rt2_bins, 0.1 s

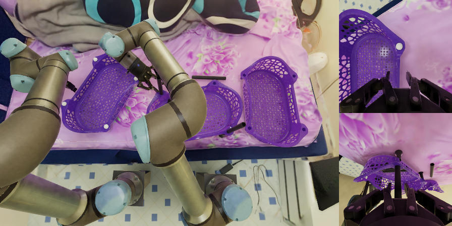R 494 88 162, -41 -71 -57, 87 -49 0, 42. L 494 565 119, -6 -11 -99, 42 90 -13, 50. Camera 149 14 933, 26 2 -96, 3 -100 -1

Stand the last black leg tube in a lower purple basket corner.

0 131 132 133 128 128 128 109 128 128 128 128 128 128 110
